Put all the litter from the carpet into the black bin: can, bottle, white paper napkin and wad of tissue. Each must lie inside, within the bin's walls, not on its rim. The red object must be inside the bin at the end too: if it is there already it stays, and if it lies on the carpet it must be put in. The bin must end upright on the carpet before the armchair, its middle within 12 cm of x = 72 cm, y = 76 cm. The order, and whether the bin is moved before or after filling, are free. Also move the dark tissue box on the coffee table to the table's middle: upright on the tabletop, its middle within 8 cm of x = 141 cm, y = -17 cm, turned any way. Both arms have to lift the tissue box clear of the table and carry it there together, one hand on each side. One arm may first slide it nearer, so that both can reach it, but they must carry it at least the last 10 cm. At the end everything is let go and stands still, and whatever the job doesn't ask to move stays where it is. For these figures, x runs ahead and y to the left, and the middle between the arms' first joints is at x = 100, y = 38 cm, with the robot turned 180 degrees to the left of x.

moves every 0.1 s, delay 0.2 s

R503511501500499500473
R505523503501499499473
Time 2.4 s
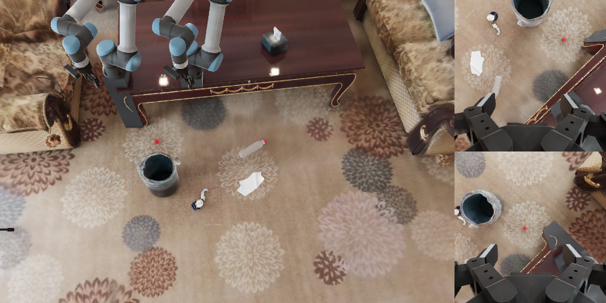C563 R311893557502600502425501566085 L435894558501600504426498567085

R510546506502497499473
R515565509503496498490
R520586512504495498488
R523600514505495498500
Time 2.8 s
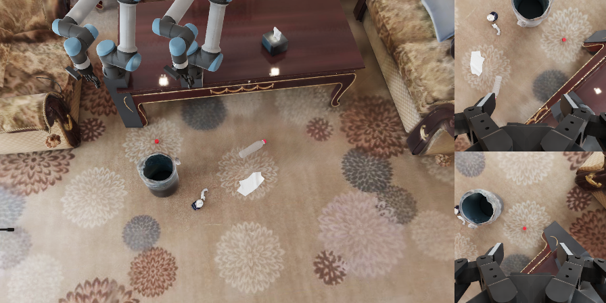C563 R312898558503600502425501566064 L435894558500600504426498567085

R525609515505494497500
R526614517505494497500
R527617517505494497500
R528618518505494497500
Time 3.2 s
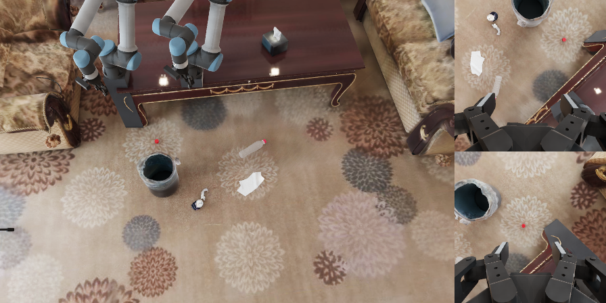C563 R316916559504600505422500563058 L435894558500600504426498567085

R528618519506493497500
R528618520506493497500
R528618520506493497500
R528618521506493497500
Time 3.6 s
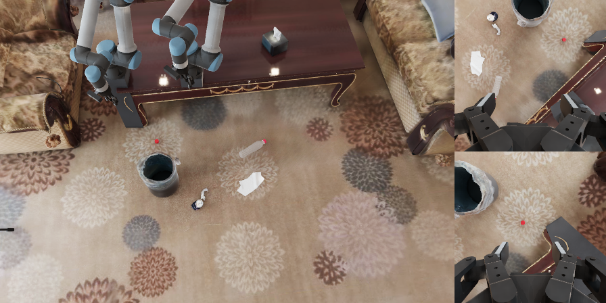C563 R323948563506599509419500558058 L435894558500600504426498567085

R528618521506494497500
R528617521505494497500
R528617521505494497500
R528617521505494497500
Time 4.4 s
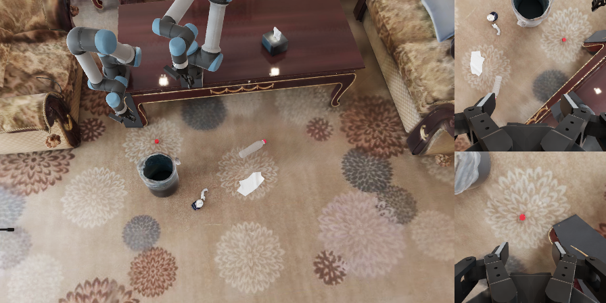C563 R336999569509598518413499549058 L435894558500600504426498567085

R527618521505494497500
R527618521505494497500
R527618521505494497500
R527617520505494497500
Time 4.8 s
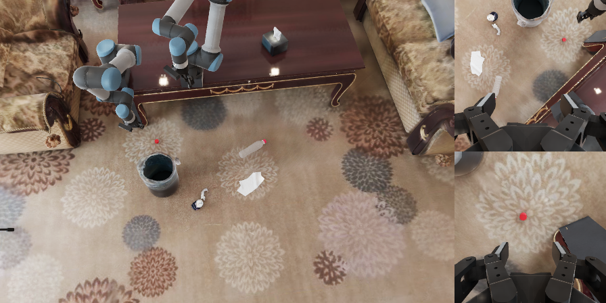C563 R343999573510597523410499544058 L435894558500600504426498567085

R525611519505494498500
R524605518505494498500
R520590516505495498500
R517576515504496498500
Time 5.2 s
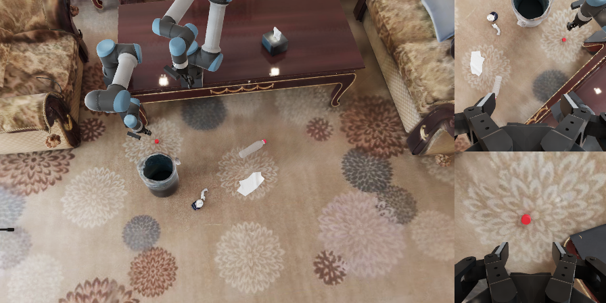C563 R349999576511596527408500539058 L435894558500600504426498567085

R513560513503496499500
R511549511503497499500
R508534509502498499500
R505522507
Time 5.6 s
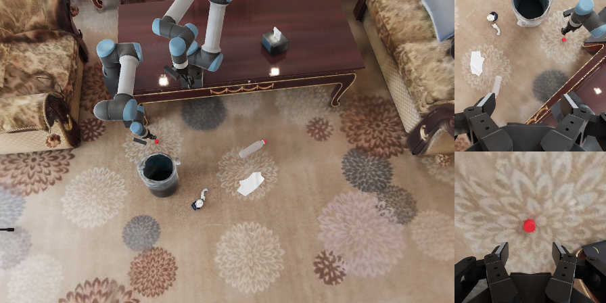C563 R353999579512595530407500536058 L435894558500600504426498567085

R503512506
R501506505
R501503504
R500501504
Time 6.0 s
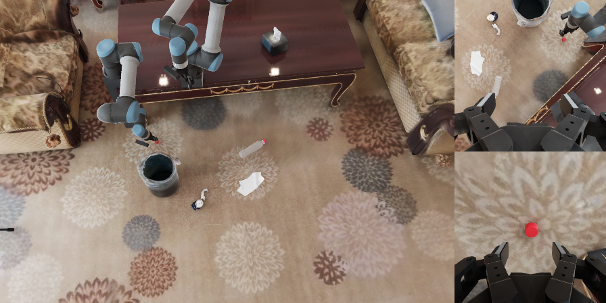C563 R355999580512594531406500535058 L435894558500600504426498567085

R500501504
R500500503
hold
hold
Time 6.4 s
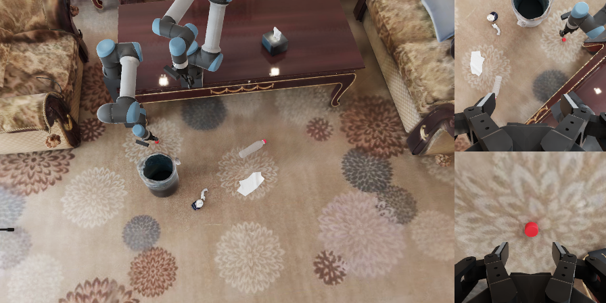C563 R355999580512594531406500535058 L435894558500600504426498567085

hold
R501508504
R502518507
R503534512
R505548517
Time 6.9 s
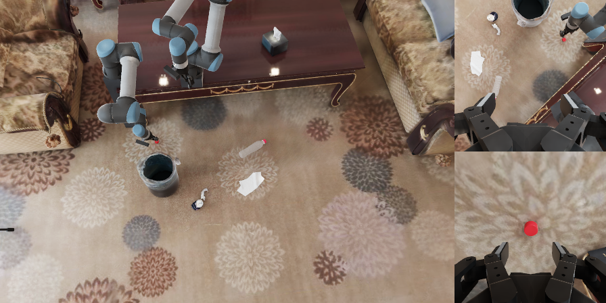C563 R355999581512594532406500535058 L435894558500600504426498567085

R505554518
R506555519
R505550516
R505544514
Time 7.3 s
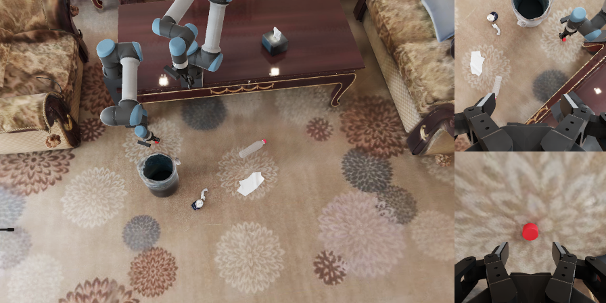C563 R356999585512594532406500534058 L435894558500600504426498567085

R504534510
R503527507
R502518504
R501511501
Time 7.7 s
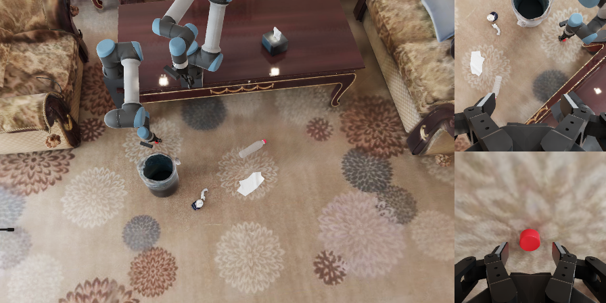C563 R357999589512594532406500534058 L435894558500600504426498567085

R501506499
R501503498
R501501498
hold
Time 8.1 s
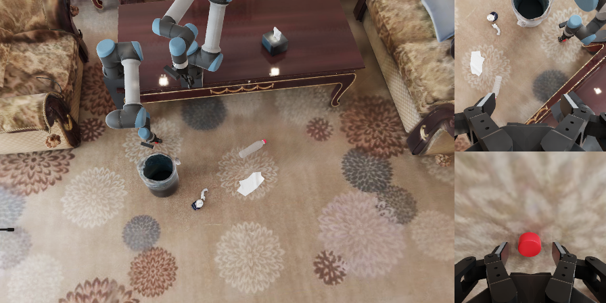C563 R358999590512594532406500534058 L435894558500600504426498567085

hold
hold
R500499500500500500460
R499499500500500500460
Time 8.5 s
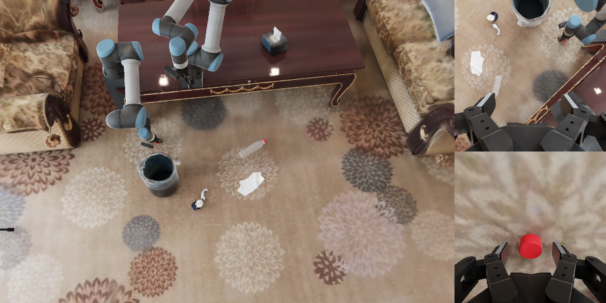C563 R358999590512594532406500535058 L435894558500600504426498567085

R499498500500500500460
R499497500
R500497499500500500460
R500497499500500500472
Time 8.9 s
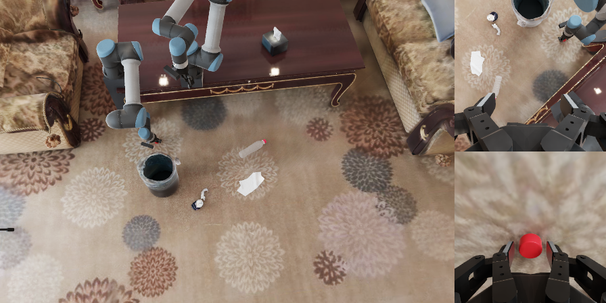C563 R358999590512594532406500535036 L435894558500600504426498567085

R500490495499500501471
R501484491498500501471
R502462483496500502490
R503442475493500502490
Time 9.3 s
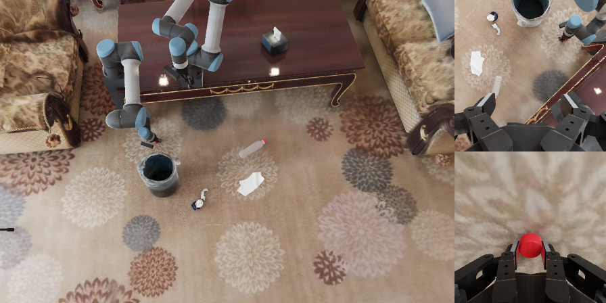C563 R358999590512594532406500535029 L435894558500600504426498567085

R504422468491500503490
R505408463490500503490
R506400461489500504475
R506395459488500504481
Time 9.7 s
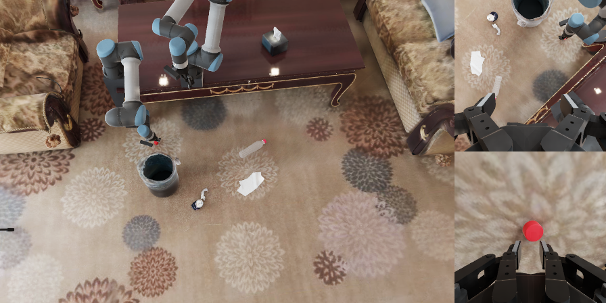C563 R358999585510596528406500535023 L435894558500600504426498567085

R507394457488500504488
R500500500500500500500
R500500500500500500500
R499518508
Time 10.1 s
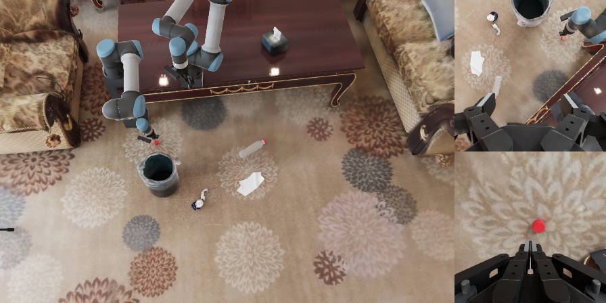C563 R359999576507598519406500535002 L435894558500600504426498567085

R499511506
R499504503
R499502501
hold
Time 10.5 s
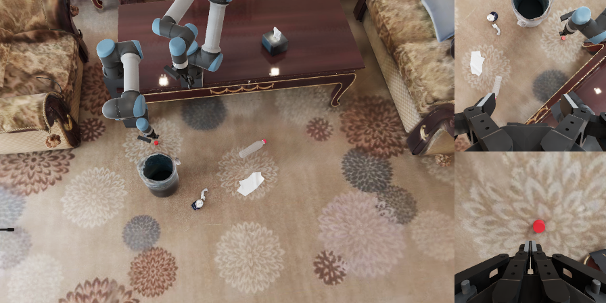C563 R359999576507598520406500535002 L435894558500600504426498567085

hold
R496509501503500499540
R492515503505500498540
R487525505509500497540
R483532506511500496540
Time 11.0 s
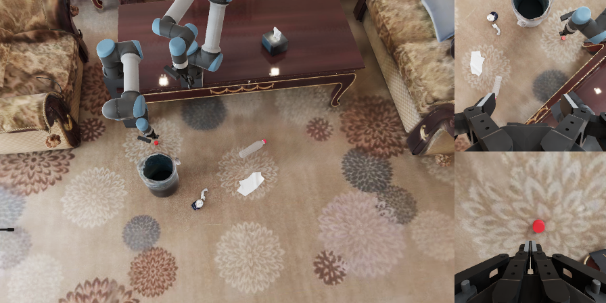C563 R359999577507598520406500535002 L435894558500600504426498567085

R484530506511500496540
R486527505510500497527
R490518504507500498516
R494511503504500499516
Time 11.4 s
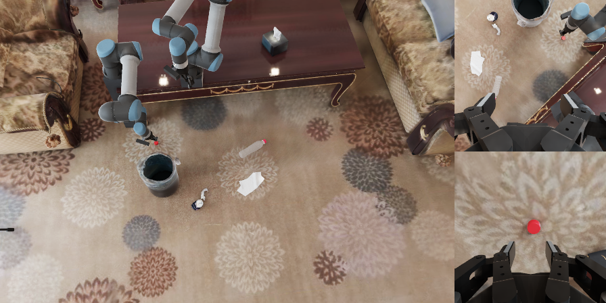C563 R356999578510595528406500535042 L435894558500600504426498567085

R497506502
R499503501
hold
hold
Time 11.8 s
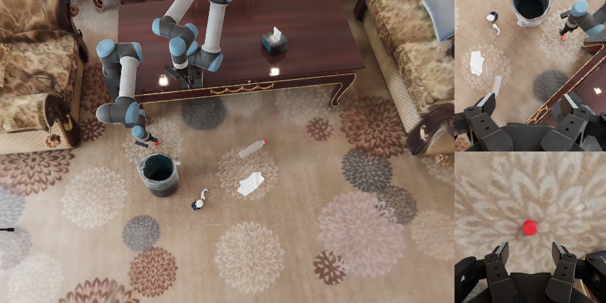C563 R354999578512594532406500535058 L435894558500600504426498567085

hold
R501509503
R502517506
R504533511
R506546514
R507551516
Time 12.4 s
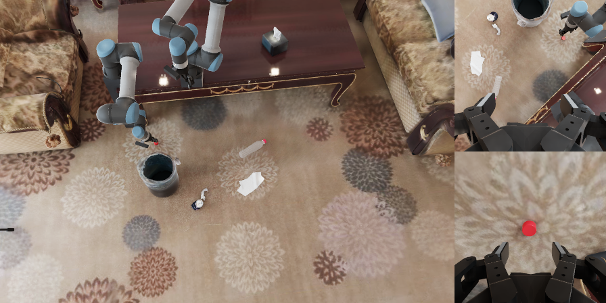C563 R354999579512594532406500535058 L435894558501600504426498567085

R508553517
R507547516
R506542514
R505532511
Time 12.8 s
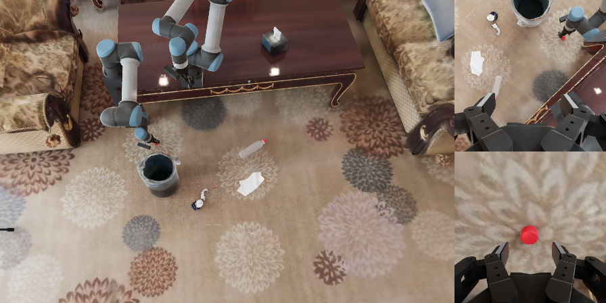C563 R355999583512594532406500535058 L435894558501600504426498567085

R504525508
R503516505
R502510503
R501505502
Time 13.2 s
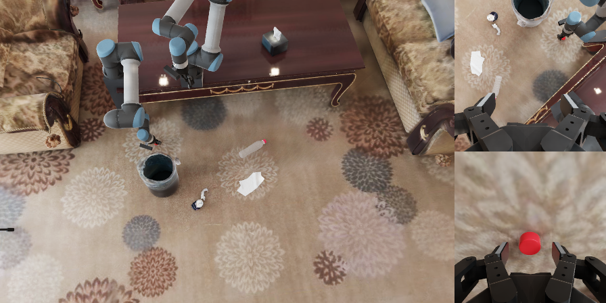C563 R357999586512594532406500535058 L435894558501600504426498567085

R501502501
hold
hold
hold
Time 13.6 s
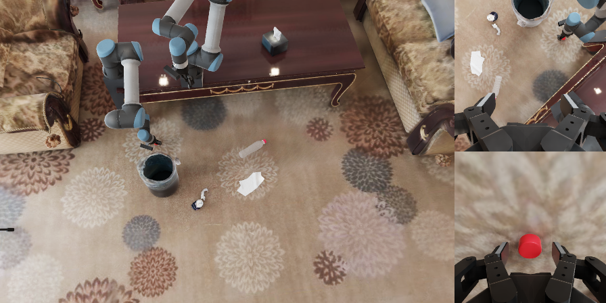C563 R357999586512594532406500535058 L435894558501600504426498567085

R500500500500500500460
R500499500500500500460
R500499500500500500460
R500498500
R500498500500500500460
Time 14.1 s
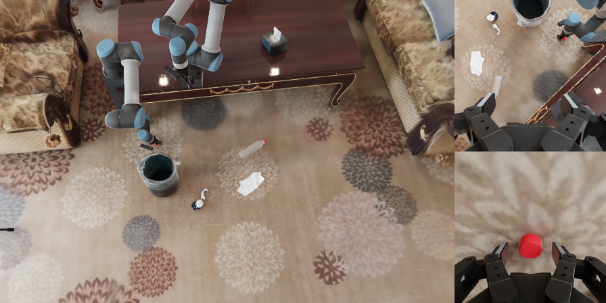C563 R357999586512594532406500535050 L435894558501600504426498567085

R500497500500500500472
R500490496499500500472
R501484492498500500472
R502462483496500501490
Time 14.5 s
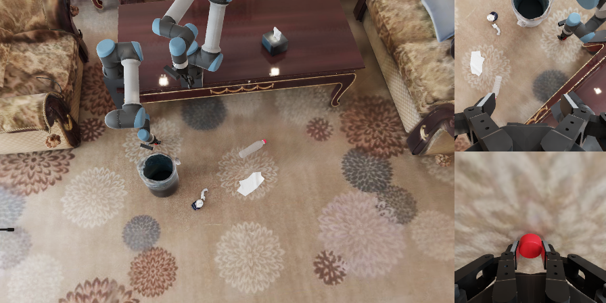C563 R357999587512594532406500535029 L435894558501600504426498567085

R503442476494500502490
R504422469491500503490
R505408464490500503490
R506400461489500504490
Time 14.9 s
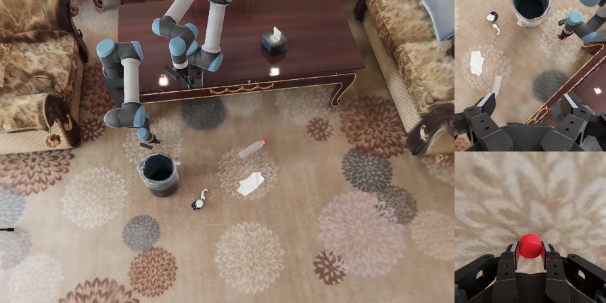C563 R357999584511595530406500535029 L435894558501600504426498567085

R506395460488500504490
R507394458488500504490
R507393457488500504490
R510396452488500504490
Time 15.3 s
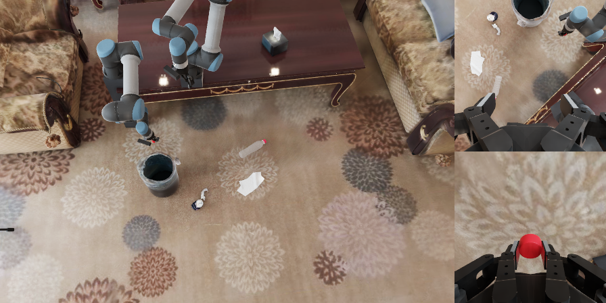C563 R358999576508597523406500535029 L435894558501600504426498567085

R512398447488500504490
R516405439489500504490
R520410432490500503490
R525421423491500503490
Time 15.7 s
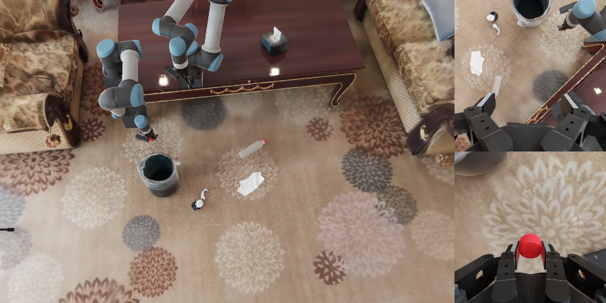C563 R361999564505599512406500535029 L435894558501600504426498567085

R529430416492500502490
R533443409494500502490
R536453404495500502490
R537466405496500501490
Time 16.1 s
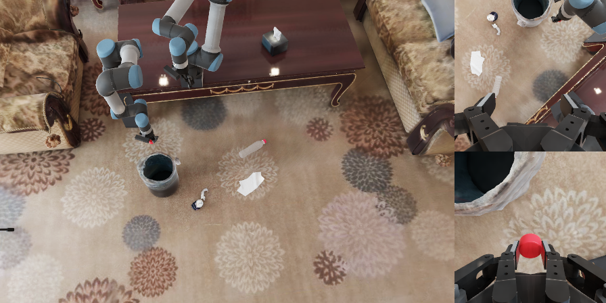C563 R366999546502600505406500535029 L435894558501600504426498567085

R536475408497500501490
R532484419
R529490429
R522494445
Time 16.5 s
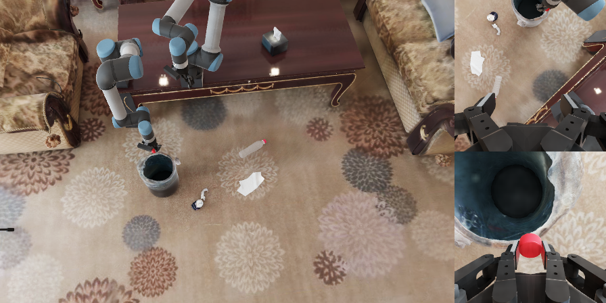C563 R374999524501600502406500535029 L435894558501600504426498567085

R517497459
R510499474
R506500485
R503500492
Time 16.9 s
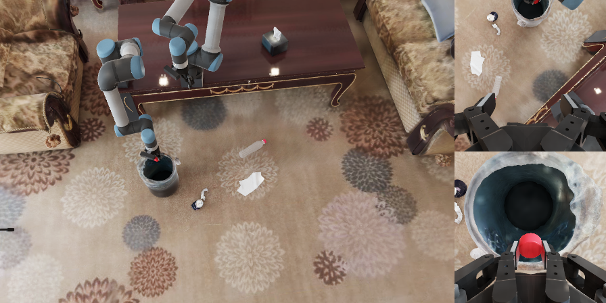C563 R380999509501600500406500535029 L435894558501600504426498567085

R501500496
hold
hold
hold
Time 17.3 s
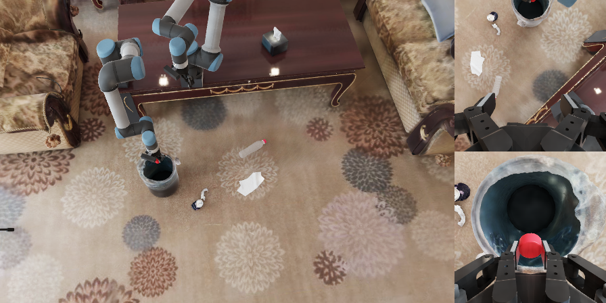C563 R381999506501600500406500535029 L435894558501600504426498567085

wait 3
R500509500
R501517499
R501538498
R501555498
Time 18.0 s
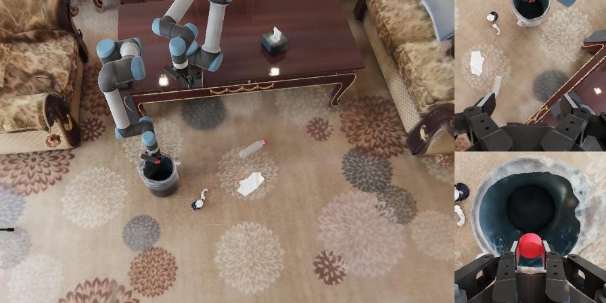C563 R381999506500600501406500535029 L435894558501600504426498567085

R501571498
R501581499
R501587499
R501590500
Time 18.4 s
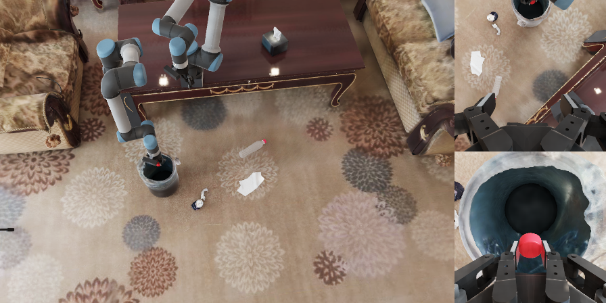C563 R381999506500600501406500535029 L435894558501600504426498567085

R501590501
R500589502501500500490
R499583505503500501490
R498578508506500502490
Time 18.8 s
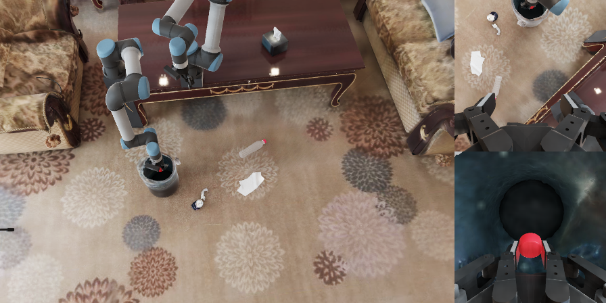C563 R381999506500600501406500535029 L435894558501600504426498567085

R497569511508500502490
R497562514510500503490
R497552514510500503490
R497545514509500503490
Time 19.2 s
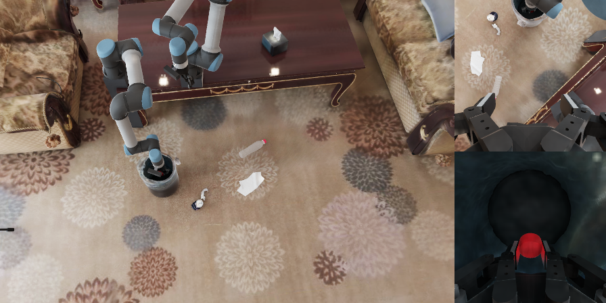C563 R380999508499600505406497535029 L435894558501600504426498567085

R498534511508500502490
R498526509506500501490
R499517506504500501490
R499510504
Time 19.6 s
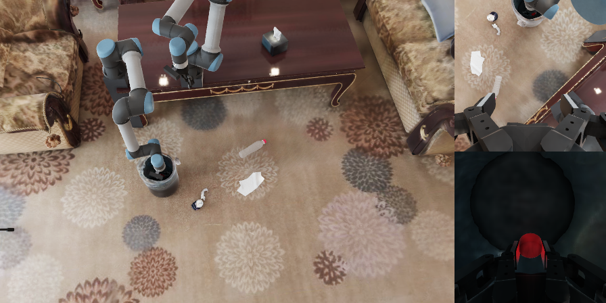C563 R380999510497599512406493534029 L435894558501600504426498567085

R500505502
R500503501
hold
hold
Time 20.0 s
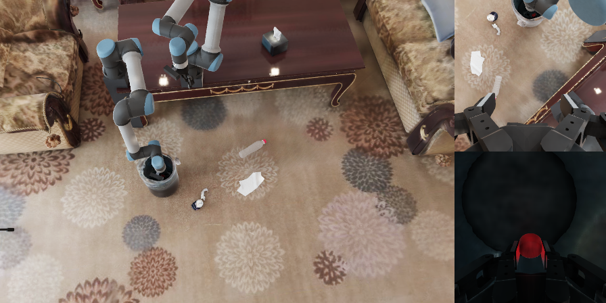C563 R379999512496599515406491534029 L435894558501600504426498567085

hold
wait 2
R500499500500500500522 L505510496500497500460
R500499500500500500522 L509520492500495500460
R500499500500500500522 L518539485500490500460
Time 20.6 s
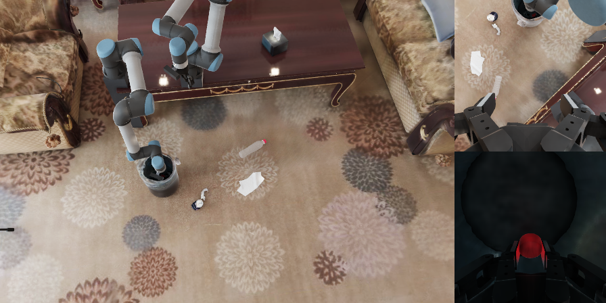C563 R379999512496599516406491534029 L435894558500600504426498567085

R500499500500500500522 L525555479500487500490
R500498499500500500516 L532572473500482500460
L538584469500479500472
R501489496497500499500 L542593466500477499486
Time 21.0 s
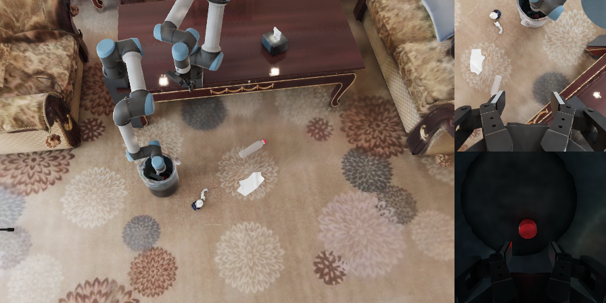C563 R379999512496599516406491534050 L438902555500600503422498562053

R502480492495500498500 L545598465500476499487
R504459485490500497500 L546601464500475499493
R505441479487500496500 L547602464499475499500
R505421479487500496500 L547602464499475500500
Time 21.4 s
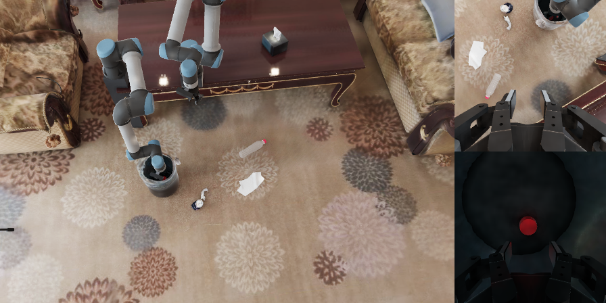C563 R379999512497599514406492534051 L447923546500600503412498547033

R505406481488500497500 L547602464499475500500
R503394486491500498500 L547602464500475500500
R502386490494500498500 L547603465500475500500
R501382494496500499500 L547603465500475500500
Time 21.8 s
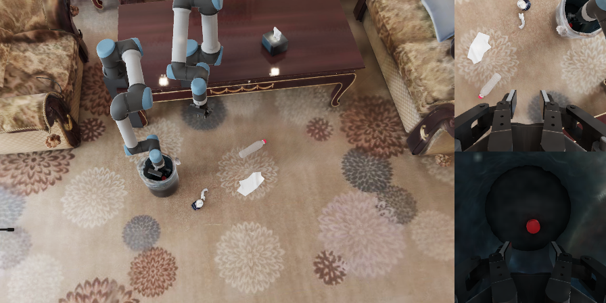C563 R380999508499600506406497534051 L457944538500600502405499530032

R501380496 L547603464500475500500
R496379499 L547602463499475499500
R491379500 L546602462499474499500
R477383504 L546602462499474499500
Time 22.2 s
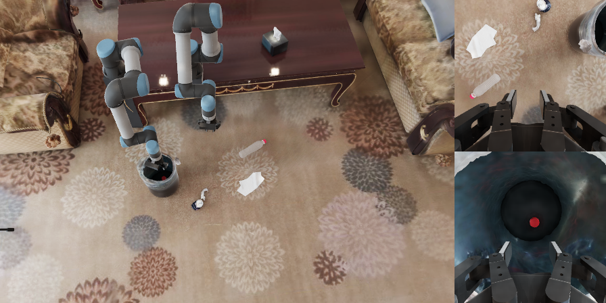C563 R381999506500600501406500535051 L467969529499600502400499510032

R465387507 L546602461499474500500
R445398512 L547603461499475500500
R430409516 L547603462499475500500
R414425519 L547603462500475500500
